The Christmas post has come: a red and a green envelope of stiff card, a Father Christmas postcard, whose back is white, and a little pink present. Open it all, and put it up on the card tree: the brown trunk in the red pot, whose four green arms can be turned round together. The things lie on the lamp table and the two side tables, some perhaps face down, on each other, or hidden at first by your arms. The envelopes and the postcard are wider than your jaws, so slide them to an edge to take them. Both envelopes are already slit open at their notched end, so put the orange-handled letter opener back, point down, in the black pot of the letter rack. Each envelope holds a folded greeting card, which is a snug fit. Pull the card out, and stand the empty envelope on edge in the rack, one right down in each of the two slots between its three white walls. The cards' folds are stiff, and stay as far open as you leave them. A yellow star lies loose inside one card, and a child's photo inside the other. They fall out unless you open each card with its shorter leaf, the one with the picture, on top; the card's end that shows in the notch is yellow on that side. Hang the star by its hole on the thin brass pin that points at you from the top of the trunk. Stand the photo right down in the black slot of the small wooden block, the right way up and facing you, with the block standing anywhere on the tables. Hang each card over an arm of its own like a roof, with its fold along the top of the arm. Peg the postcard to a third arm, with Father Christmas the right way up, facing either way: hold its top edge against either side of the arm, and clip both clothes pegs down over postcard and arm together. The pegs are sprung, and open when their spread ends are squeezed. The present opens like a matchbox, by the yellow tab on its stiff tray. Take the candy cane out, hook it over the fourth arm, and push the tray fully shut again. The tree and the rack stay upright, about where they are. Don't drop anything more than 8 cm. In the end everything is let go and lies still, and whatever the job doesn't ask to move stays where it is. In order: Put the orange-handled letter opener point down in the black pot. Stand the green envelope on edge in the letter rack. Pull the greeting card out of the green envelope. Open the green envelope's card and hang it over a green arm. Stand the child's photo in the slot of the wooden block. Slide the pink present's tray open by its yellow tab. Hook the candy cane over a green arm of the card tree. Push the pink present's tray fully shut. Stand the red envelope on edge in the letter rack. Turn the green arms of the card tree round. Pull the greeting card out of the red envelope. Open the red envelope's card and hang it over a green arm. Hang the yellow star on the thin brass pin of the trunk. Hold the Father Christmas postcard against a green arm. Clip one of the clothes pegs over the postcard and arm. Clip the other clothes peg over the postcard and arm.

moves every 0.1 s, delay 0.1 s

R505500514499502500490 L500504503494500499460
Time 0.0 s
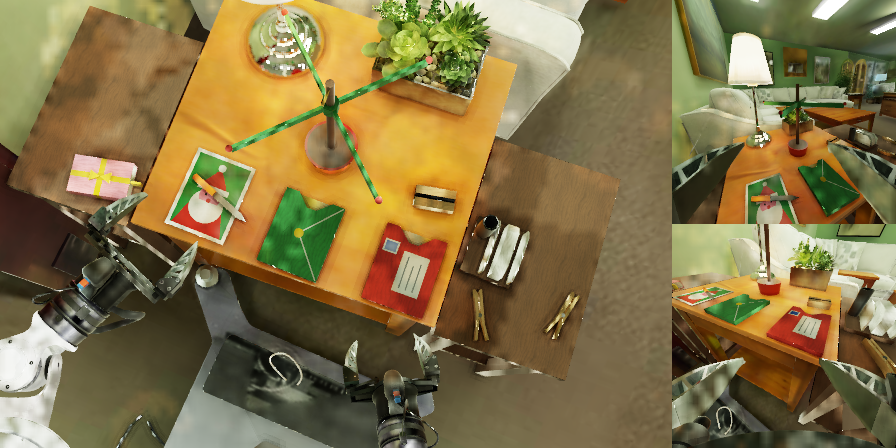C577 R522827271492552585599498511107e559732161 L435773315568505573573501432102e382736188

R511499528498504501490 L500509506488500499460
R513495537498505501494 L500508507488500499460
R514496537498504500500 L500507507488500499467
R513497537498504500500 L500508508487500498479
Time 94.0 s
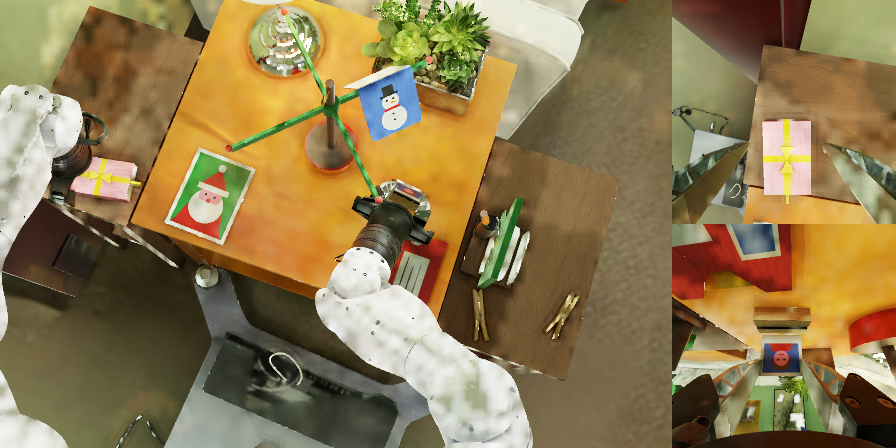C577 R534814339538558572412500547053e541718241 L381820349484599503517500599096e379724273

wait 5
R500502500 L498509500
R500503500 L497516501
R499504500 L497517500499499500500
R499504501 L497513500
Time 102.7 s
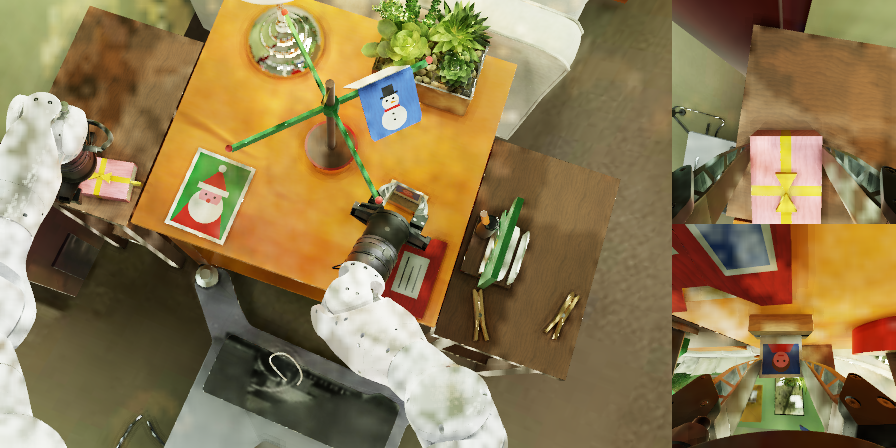C577 R534818340541547579411499546053e535726240 L380832350485599503516500599072e386727276

R500503499
hold
hold
hold
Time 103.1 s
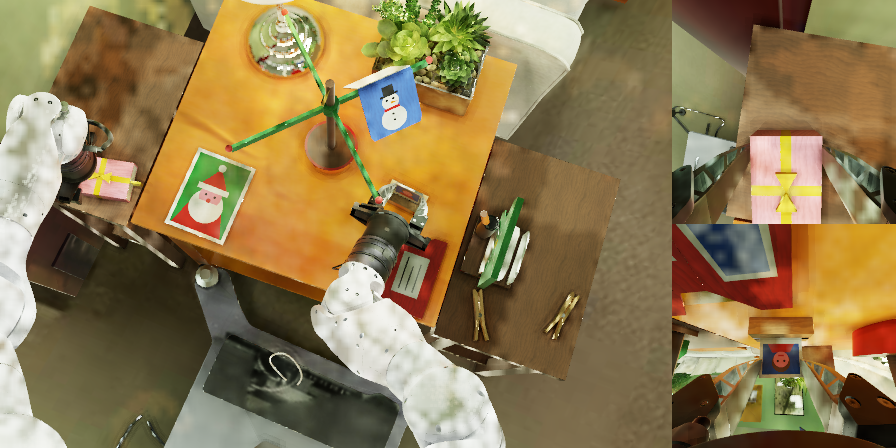C577 R534819340541547578411499547053e535726239 L380832350485599503516500599072e386727276

hold
R500502500
R500505500
R500506500
R500506500
R500503500
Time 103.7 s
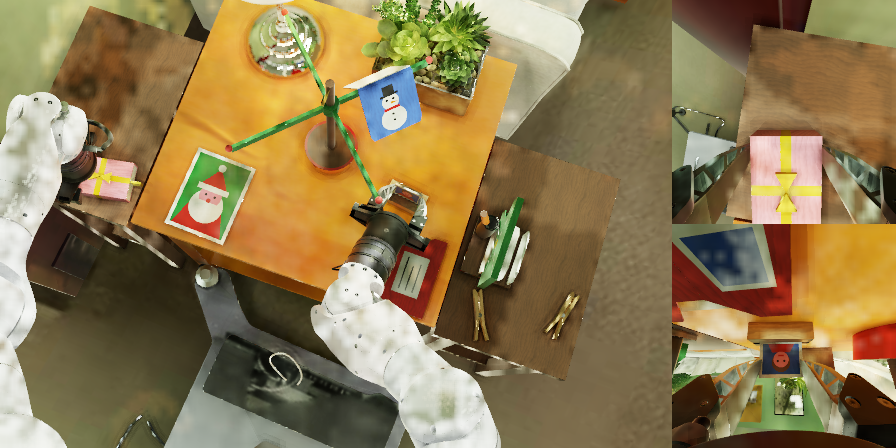C577 R534820340541546579412499547053e534727239 L380832350485599503516500599072e386727276

R500503499
R500503498
R500503498
R500503498
R500503498
R500503498
R500503498
R500503498
R500503498
R500503498
R500503498
R500503498
R500502498
R500501499
R500501499499500500522
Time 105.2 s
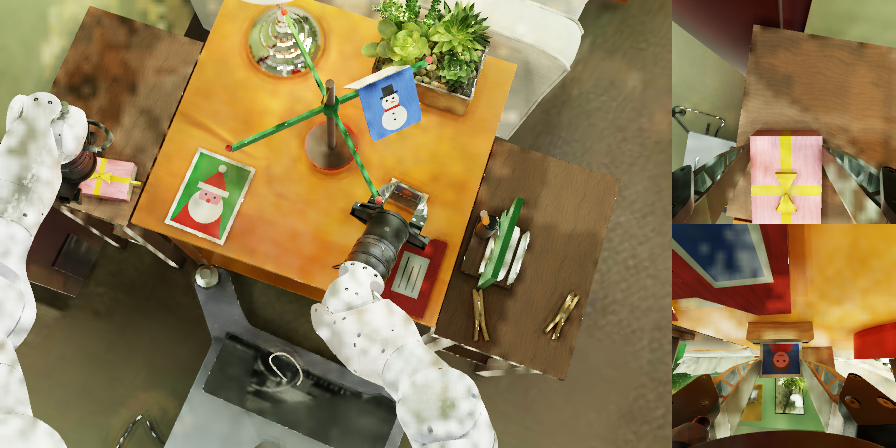C577 R534820341541546579412499547054e533728239 L380832350485599503516500599072e386727276

R500501499499500500522
R500500499500500500518
hold
hold
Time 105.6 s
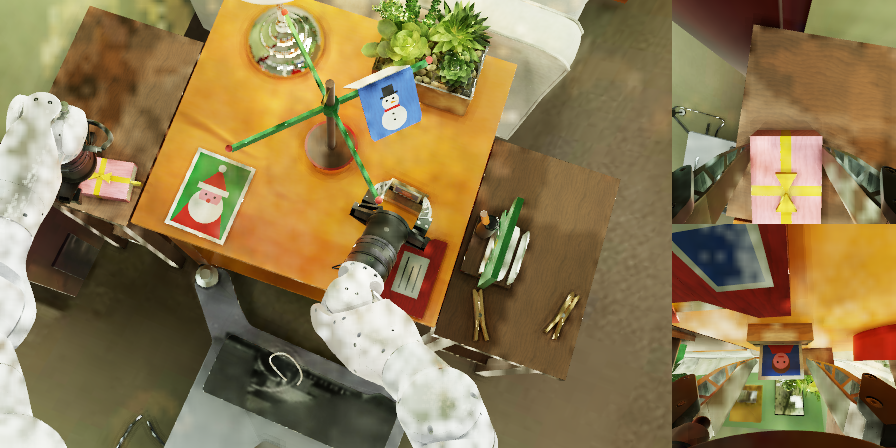C577 R534821340541547579412499547073e534727239 L380832350485599503516500599072e385726275

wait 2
R495491491500500501500 L502487499
R488482482 L505475498500502500490
R478485484498497505460 L517477496501506500490
R471492490497495509460 L529487492501510500490
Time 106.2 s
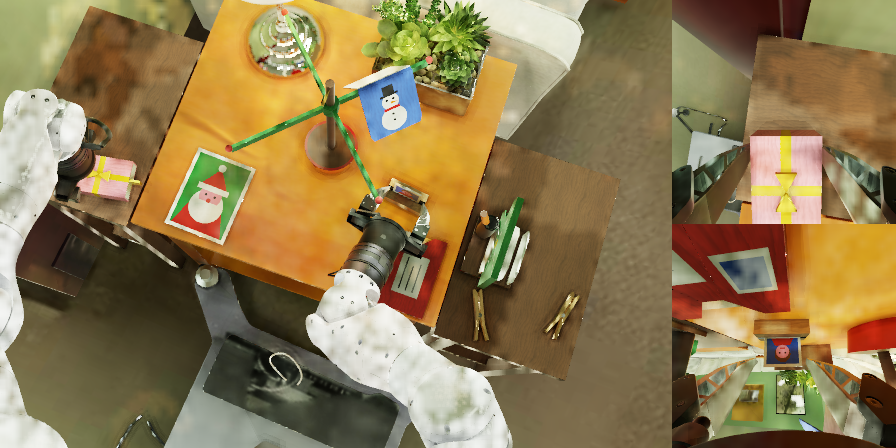C577 R528816334537550578411495545050e539723239 L384825349484599504521500598072e381726273

R472494493497495511473 L537492488500512500490
R483495497499497507492 L521495492500507500490
R483496496498497506500 L520495493500507500490
R476496495497496509500 L525494490500509501490
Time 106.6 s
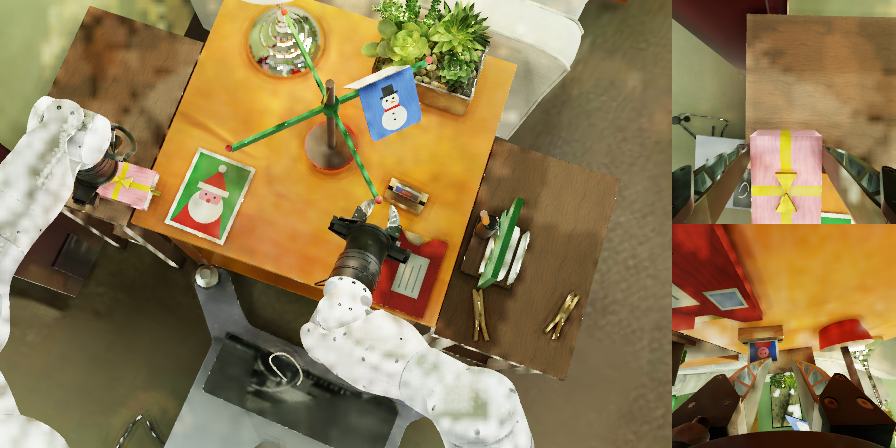C577 R519815332527556578410487541033e544720239 L395822345485599506533500594072e378726270

R469495495497495511500 L535492488501512501490
R481495497498497507500 L523495492500508501490
R481496496498497507500 L522495492500507501490
R476496495497497510500 L528493491501509501490e498494504
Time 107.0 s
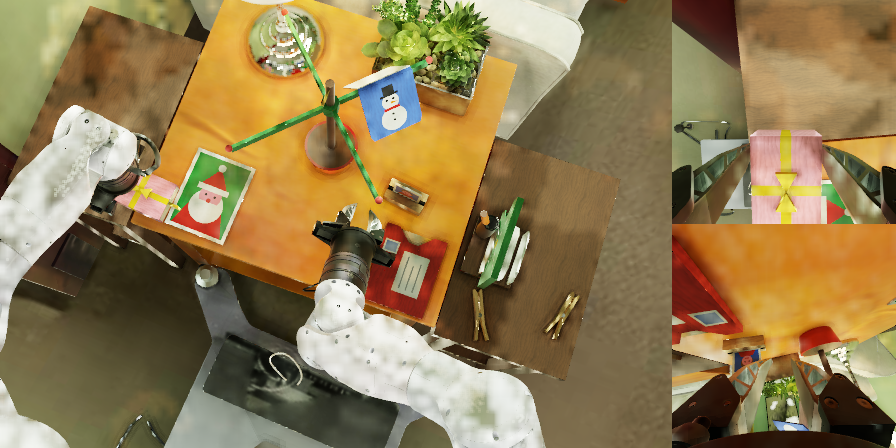C577 R511814330517561577410479537033e546719238 L403820342484598508543500590072e377726270

R470495494496496511500 L537492488501512500490e499494505
R480495497498497507500 L522494493500508501490
R480495498498497507500 L523494494500508501490
R476496495496497509500 L529493492501510501490
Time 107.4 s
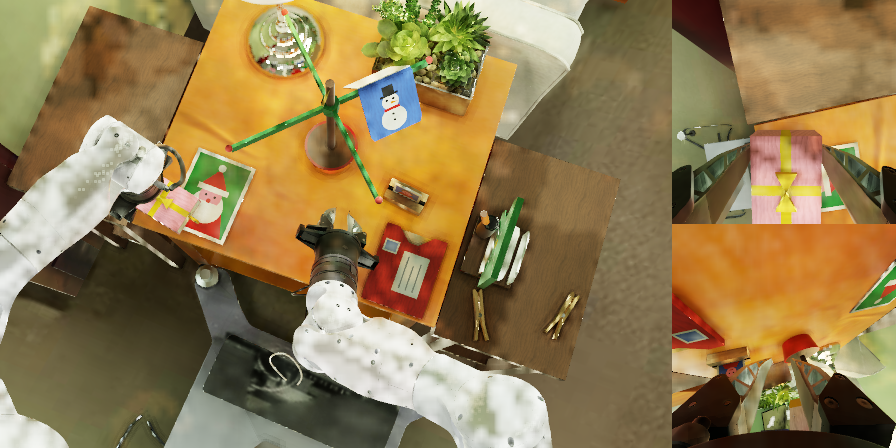C577 R500814327504567574412468534033e549718236 L416817338484598511556500583072e378725272

R470494494496496511500 L538492489501512501490
R481495497498497507500 L525494492500507501490e504495508
R494497500498513517500 L511497497e500491508
R499499501498527529500 L499498502
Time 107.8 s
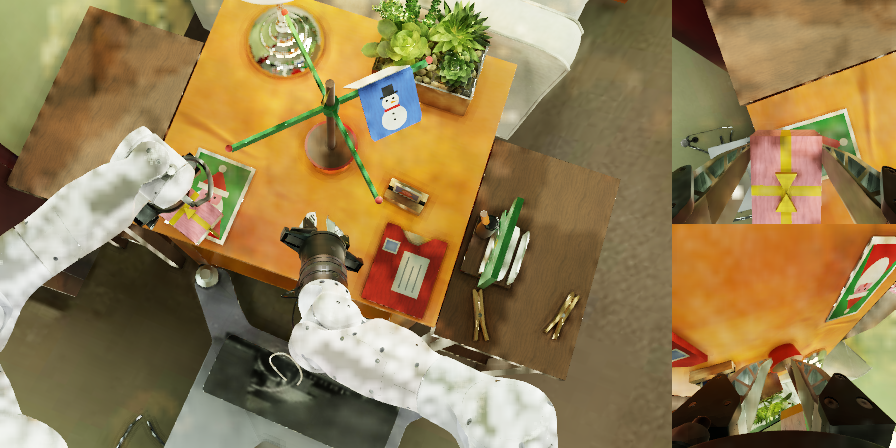C577 R494812326497569572424451543033e550722232 L425816335484598512563500578072e380725273

R499499501499532534500 L498499502
R500500500498532534500
R501499501498533534500
R502498502498533534500 Le497490505
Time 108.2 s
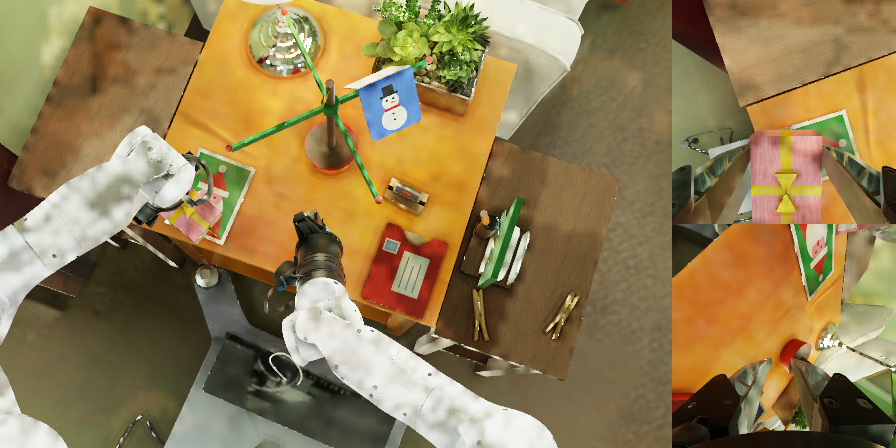C577 R493812326496569572473430566033e549732224 L424816335484598512563500578072e380723274

R501499501498533534500 Le497489506
R503499502499533534500 L497498502
R501500501499533535500
R502500501498533534500
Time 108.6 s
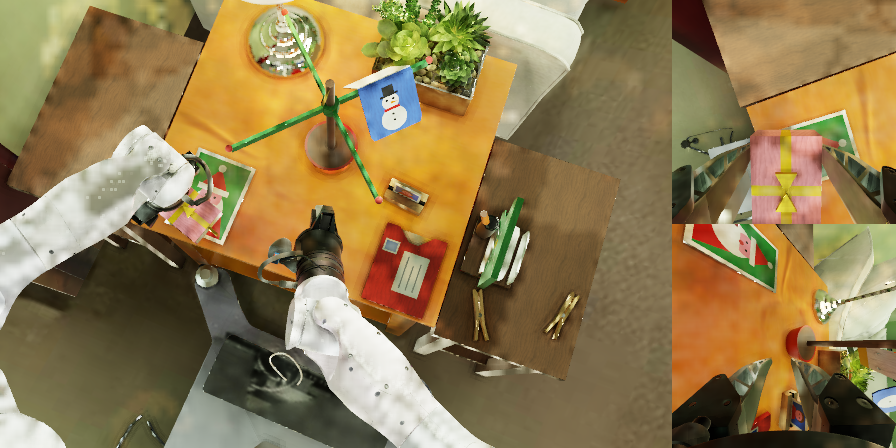C577 R493812326496569573540434564033e543743213 L424816335484598512563500578072e379721275

R487498497495518525500
R471497494494503517500 Le498492504
R474495495496497510500 Le498491505
R472494495496496510500
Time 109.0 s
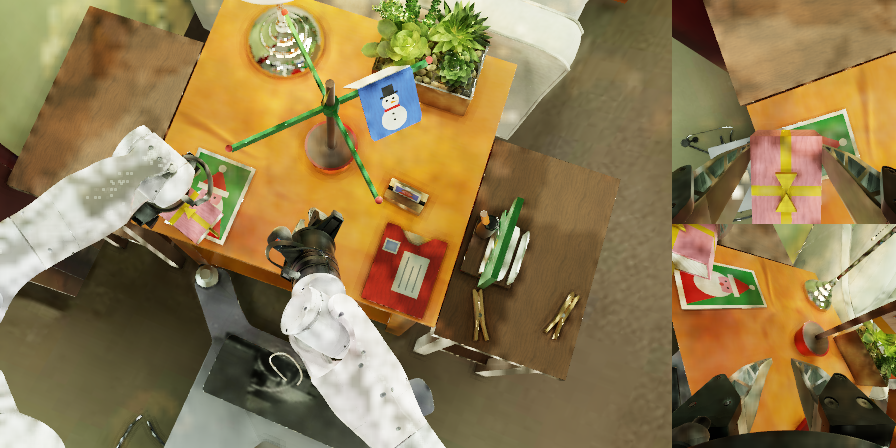C577 R485812324487572568564453561033e536749207 L424816335484598512562500578072e379720276

R468494493494496512500
R473493497496497509500
R473493497496497509500
R468494494493496511500
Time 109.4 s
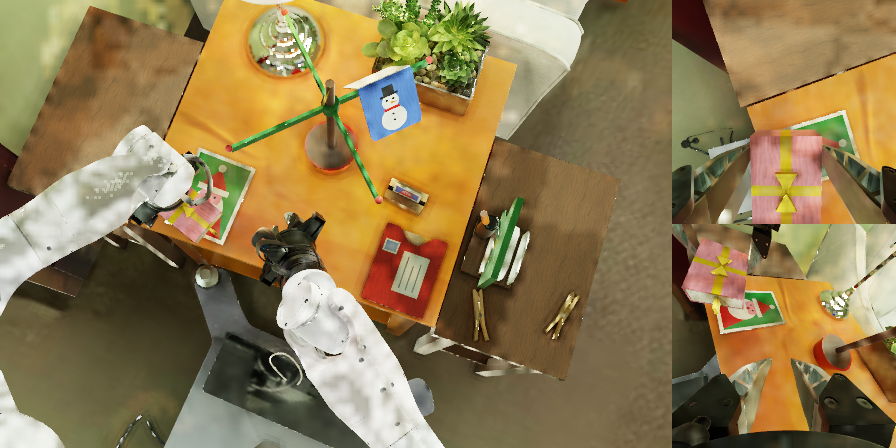C577 R474811320473574561566468568033e535749209 L424816335484598512563500578072e379718277

R474495496495497509500 Le499492504
R476494498495497508500e490502505 Le499491505
R473497494494497509500
R474496496494497509500
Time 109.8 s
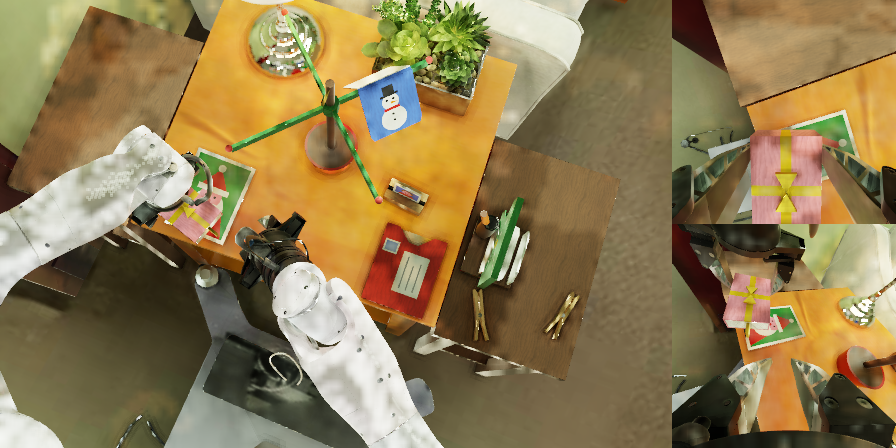C577 R462809318460575553566483573033e532750211 L424815335484598512562500578072e379717278

R485499497496498505500
R490497500498499504500
R488497498497499505500
R487498498497499504500
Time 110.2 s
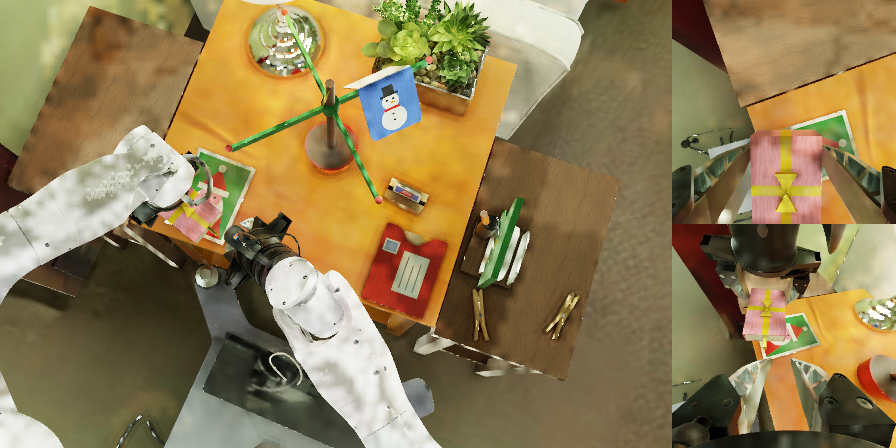C577 R455808316452574547564493576033e529750213 L424816335484598512563500578072e379716278

R490498500498499503500 Le499493504
R492498500498499503500 Le499492504
R494498500498499502500
R494498500499499502500
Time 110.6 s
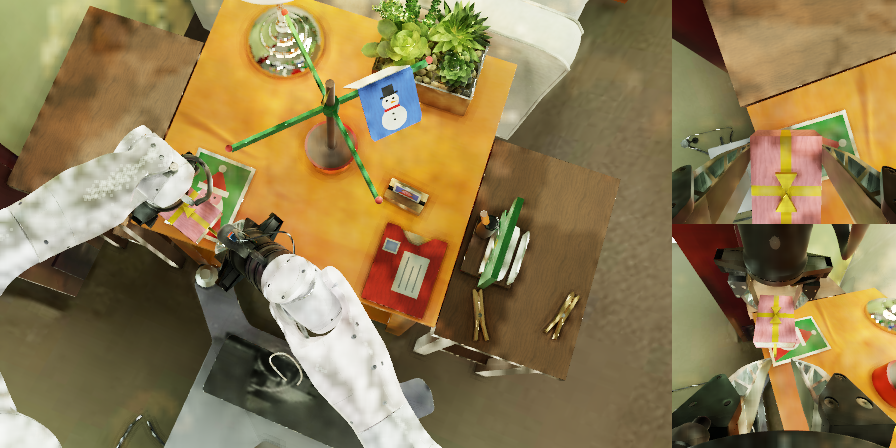C577 R452808315449574545563497577033e528750214 L424815335484598512562500578072e379715279

R493498500499499502500
R493499500498499503500
R495499500
R499499502
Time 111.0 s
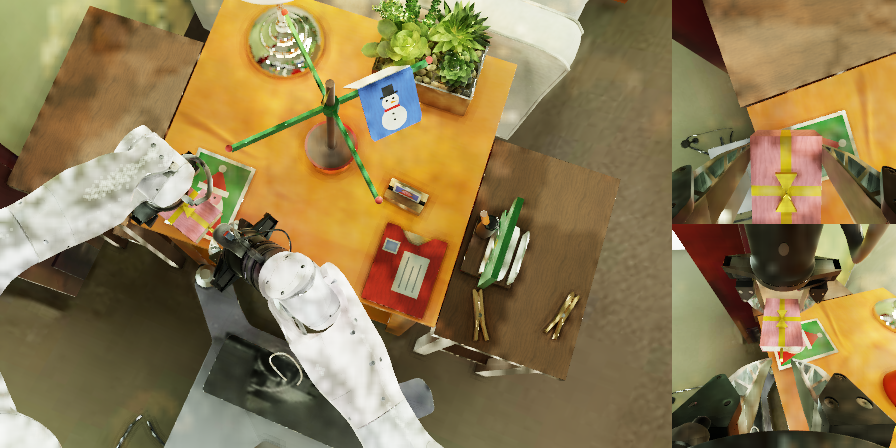C577 R450808315447573543562500578033e527749215 L424816335484598512562500578072e379714279

Le500495502
Le500495502
R500499501
R500499501
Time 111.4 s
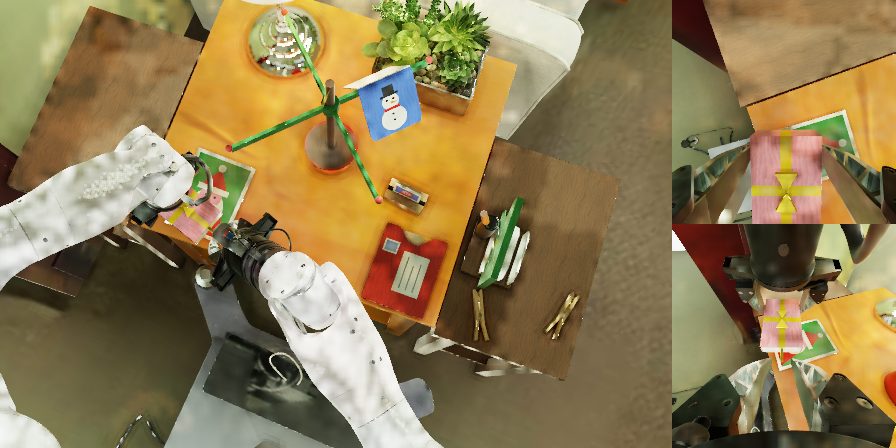C577 R450808315447573543562500578033e527749215 L424816335484598512562500578072e379713280

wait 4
R496506504500500500493
R493511507500500500493
R494512505
R495511504
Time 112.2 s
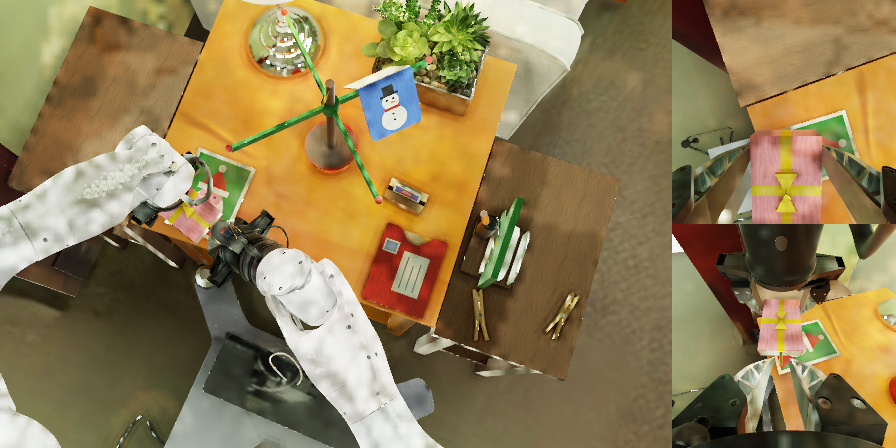C577 R447811317446573543563501578027e525749217 L424816335484598512562500578072e379713280

R496510504
R496508503
R497506503
R497505503
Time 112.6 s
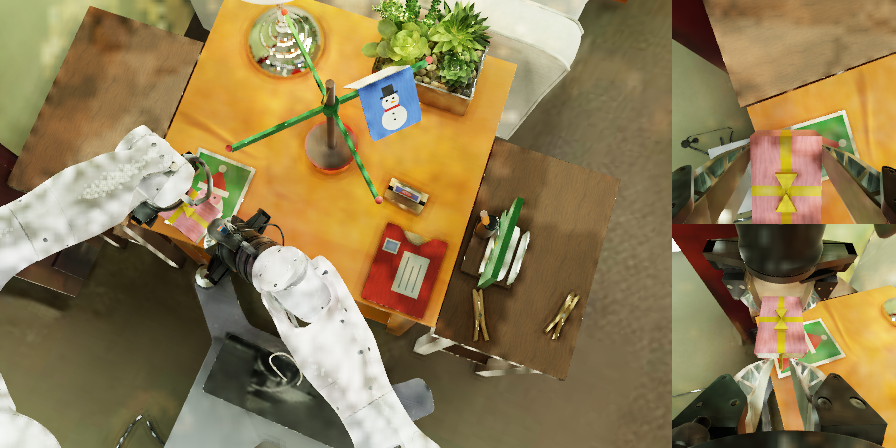C577 R446813318446573543563501578027e523749218 L424816335484598512562500578072e379713280

R497506503
R497506502
R497506502
R499503502500500499474
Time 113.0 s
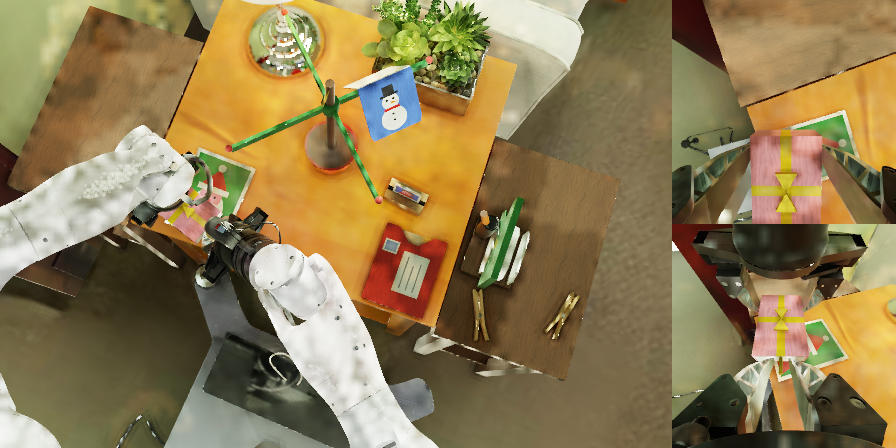C577 R445815319446573543563501578027e521749219 L424816335484598512562500578072e379713280

R500502501500500499474
R501501500500500500487
hold
hold
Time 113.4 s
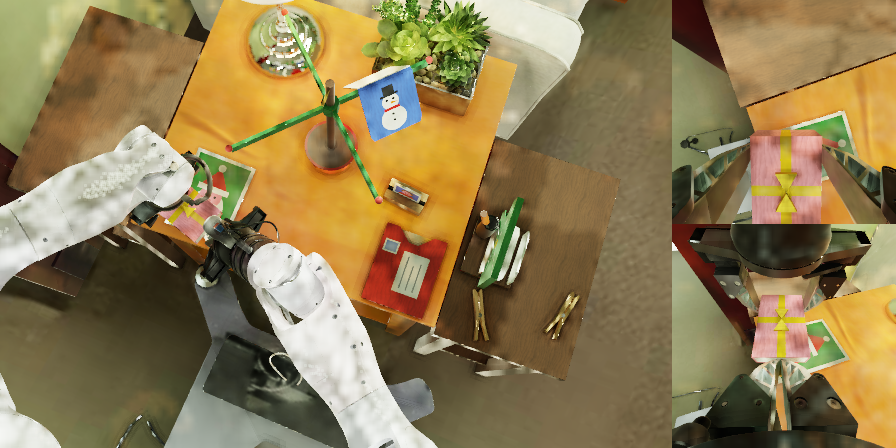C577 R444815319446573543562500578005e521749219 L424815335484598512562500578072e379713280

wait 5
R502501499 L499501500
R503501498 L498500501
R506501496 L496500503
R507501495 L493500505
R510501494 L490500508
R511501493 L489499509
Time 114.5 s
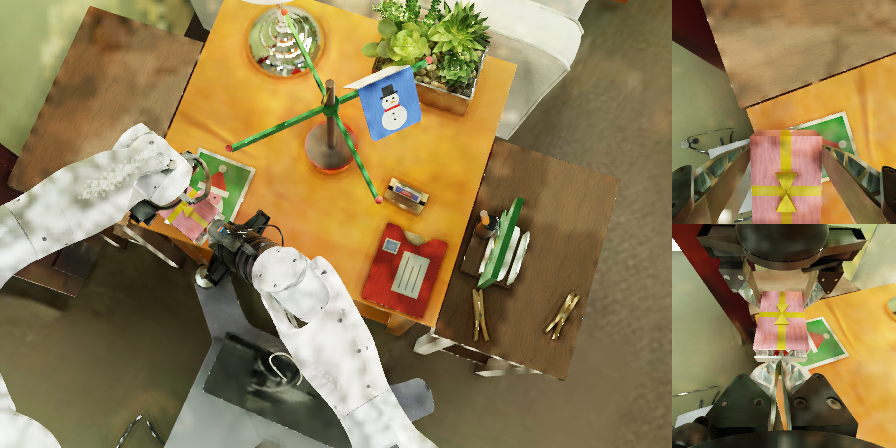C577 R447816317446573542562501578005e523749217 L423816336485598512563500578072e378713279

R512500492 L488499509
R511500492 L488499509
R510500493 L488499509
R509500494 L490499508
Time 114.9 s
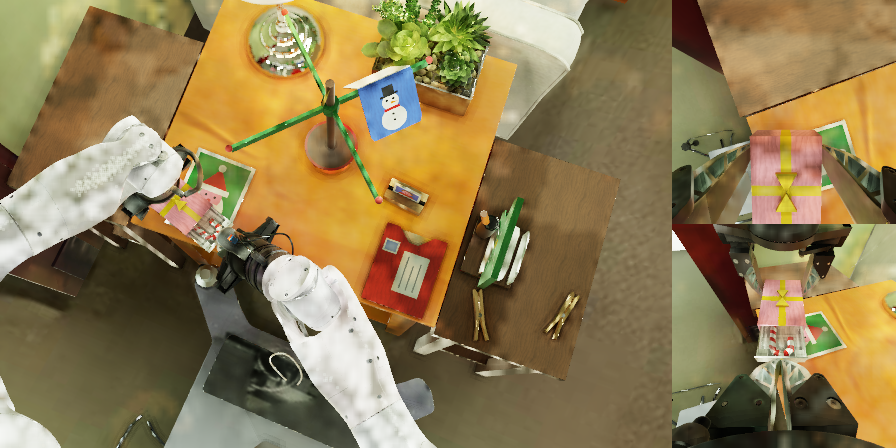C577 R450816314446573542562501578005e526750214 L420816339485598512563500578072e378713279

R507500495 L491499507
R504500498 L493499505
R504500498 L493499505e498494502
R505500497 L493499505e498493502
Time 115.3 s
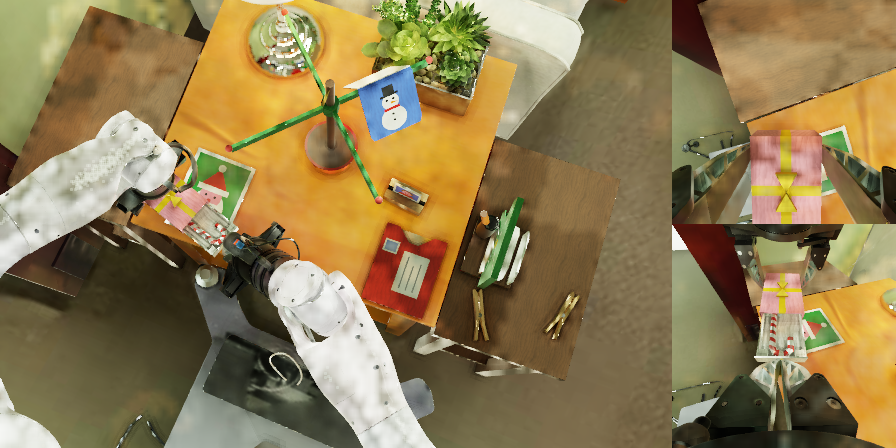C577 R452816313446573543562500578005e528750212 L418816340485598512563500578072e378712280

R506500496 L492498506
R506500496 L492499506
R504500497 L494499504
R502500499 L495500503
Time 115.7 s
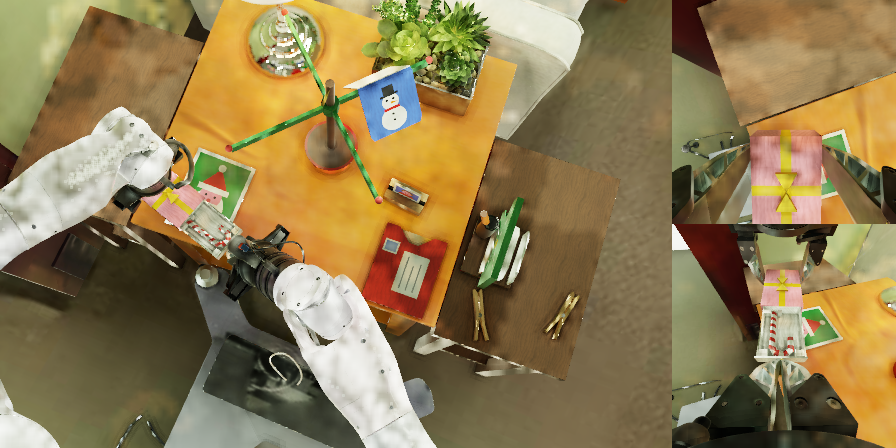C577 R454816311446573543562500578005e529751211 L417815342485598512563500578072e378711280

L496500502
L496500502
L497500502
L497500502
L497500502
L497500502
L497500502
L497499502
L498499501
hold
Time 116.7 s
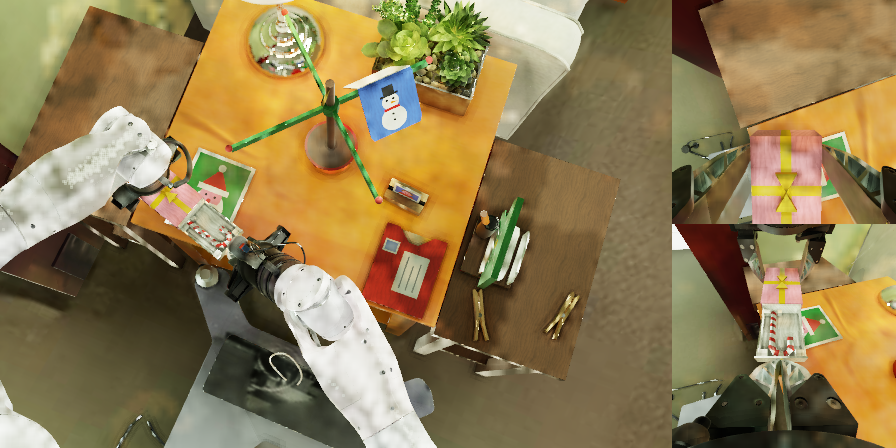C577 R454816311446573543562501578005e530751211 L416815342485598512563500578072e377710280

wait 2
R500500500500500499514
R500500500500500499513
R499500500501500500510
R497499500 L502500500
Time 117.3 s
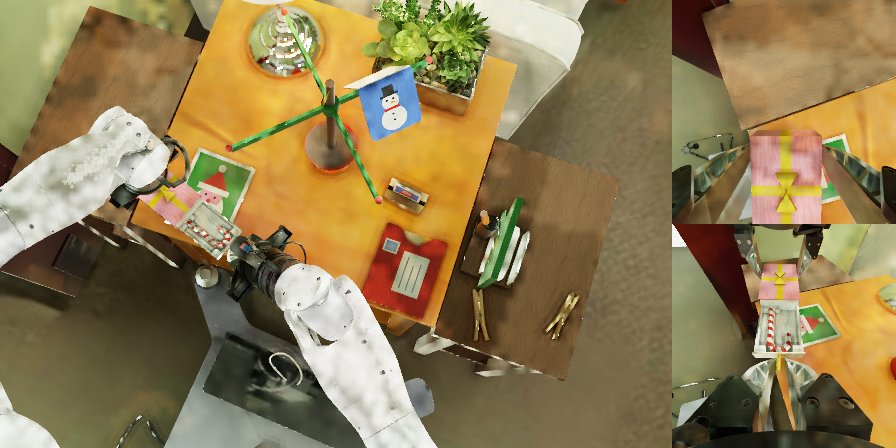C577 R455816312447573543563500578017e530751211 L415815342484598512562500578072e377710280

R496499499 L502500500
R496499499 L502500500
R498488498 L503500499
R499476497 L503500499
R490469502495500498500 L502500499
